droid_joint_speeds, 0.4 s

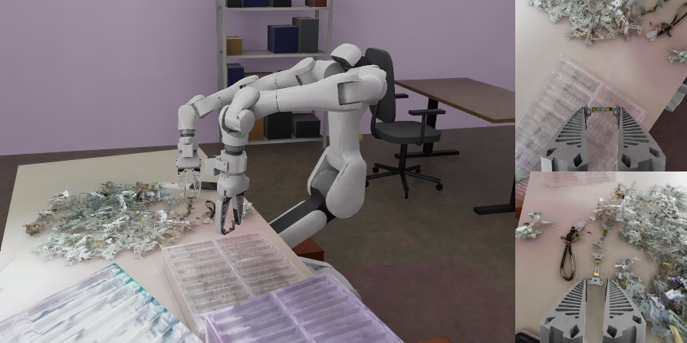R joints -25 -58 -69 -88 21 -33 62, 560 -194 24, 10 43 -90, 97 -23 0, 46. L joints -20 56 111 -91 -39 63 -57, 554 324 134, 7 -6 -100, -82 -56 -2, 78. Camera 955 1692 827, -32 -88 -34, -94 34 0

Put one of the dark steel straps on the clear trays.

[0.00, 0.00, 0.00, 0.00, 0.00, 0.00, 0.00, 0.61, 0.18, -0.05, -0.07, 0.22, -0.07, -0.03, 0.12, 0.44]
